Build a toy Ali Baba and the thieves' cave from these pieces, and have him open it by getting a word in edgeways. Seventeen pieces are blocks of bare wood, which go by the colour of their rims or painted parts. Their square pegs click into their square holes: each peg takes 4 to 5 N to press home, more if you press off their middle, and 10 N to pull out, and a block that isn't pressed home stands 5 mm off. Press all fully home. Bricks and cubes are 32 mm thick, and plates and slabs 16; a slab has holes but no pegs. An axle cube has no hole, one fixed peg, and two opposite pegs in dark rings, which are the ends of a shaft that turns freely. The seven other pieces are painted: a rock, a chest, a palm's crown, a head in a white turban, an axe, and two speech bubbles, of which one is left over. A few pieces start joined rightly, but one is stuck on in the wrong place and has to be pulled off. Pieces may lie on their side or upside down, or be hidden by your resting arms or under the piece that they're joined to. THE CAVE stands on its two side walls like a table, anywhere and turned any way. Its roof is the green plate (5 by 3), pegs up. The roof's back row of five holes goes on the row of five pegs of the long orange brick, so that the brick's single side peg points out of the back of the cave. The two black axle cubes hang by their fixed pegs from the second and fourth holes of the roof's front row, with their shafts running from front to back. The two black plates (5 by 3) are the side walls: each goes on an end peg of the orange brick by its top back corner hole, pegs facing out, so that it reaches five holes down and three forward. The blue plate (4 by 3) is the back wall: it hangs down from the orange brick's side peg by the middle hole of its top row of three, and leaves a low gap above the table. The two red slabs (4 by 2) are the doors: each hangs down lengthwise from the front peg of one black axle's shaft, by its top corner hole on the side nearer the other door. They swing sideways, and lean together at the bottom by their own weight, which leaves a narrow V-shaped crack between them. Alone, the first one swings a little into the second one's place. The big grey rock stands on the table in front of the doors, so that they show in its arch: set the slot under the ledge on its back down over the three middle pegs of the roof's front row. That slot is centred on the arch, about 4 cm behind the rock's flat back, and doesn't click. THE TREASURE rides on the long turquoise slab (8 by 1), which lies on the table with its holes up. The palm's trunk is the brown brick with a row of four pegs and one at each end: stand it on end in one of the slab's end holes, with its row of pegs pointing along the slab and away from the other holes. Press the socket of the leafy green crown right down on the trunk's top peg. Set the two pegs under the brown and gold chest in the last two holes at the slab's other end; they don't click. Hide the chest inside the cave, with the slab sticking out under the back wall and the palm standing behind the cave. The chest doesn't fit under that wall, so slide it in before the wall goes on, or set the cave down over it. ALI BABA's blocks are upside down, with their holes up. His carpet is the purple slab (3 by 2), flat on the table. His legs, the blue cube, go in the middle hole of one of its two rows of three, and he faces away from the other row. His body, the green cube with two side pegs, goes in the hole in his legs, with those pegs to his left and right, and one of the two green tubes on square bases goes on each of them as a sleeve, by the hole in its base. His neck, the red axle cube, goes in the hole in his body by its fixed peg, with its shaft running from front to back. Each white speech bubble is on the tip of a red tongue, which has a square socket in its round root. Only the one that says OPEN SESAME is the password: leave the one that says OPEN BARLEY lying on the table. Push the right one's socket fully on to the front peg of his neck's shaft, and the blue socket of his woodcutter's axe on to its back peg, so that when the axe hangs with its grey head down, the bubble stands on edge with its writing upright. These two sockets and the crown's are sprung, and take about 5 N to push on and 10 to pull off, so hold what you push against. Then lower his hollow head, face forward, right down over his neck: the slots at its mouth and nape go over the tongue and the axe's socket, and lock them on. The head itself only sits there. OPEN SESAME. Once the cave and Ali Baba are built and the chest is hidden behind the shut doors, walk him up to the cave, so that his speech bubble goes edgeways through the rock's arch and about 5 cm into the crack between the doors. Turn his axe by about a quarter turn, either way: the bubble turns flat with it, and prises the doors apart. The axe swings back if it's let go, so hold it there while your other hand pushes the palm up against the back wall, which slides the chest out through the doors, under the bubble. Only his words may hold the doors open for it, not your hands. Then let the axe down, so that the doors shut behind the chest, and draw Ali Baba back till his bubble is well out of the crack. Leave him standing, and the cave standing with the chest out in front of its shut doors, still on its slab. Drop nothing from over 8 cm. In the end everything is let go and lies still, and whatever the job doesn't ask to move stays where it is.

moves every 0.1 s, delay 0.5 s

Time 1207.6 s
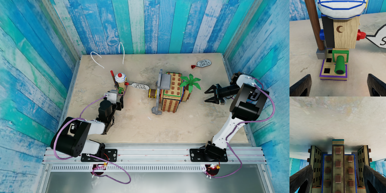C560 R587717371429570512484501401058 L451713375517531593598501481069

L497495482484498502500
L497498486488498501500
L499498490492499501500
L500498493496499500500
L501493496
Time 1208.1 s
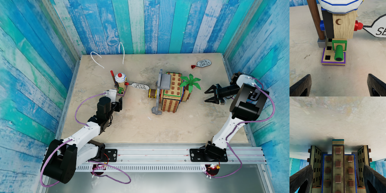C560 R587717371429570512484501401058 L451710370516547587598501481069

L502490498
L502489499
L502488499
L502488499
L502488499
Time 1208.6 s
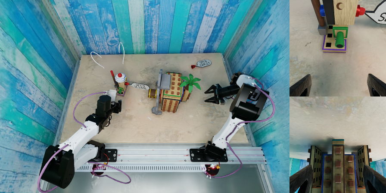C560 R587717371429570512484501401058 L449712366514558580598502482069

L502488500
L502488500
L502489501
L502490501
L502490501
L502490501
L502490501
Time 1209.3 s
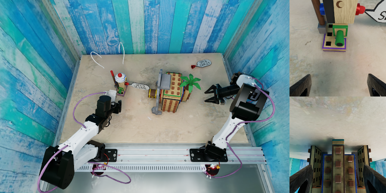C560 R587717371429570512484501401058 L449712365514558580598502482069

L502490501
L501491502
L500493501
L500493501
L500493501
L500493501
L500493502
